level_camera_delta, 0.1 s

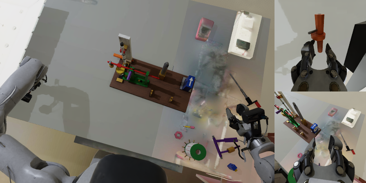R 396 761 94, -27 43 86, 96 0 30, 44. L -605 1001 261, -55 83 -9, -80 -49 35, 34. Camera 1031, 0 98 21, 100 0 0

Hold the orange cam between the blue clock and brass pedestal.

R500500500500500500501 L498505500500500500499
